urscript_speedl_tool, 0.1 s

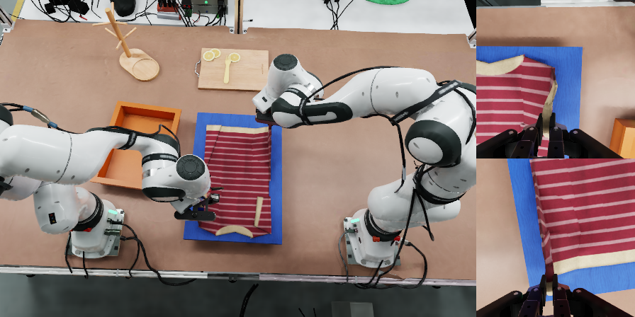R 150 1107 633, 0 100 -1, -99 0 17, 11. L -106 1108 307, -1 100 1, -100 -1 4, 12. Camera 1282, 2 92 40, 100 -2 0

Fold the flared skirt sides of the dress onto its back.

speedl(in_tool([-0.005, 0.000, -0.002, 0.00, 0.00, 0.00]), a=5) # right
rq_move(255) # right
speedl(in_tool([0.000, 0.000, 0.000, 0.00, 0.00, 0.00]), a=5) # left
rq_move(255) # left
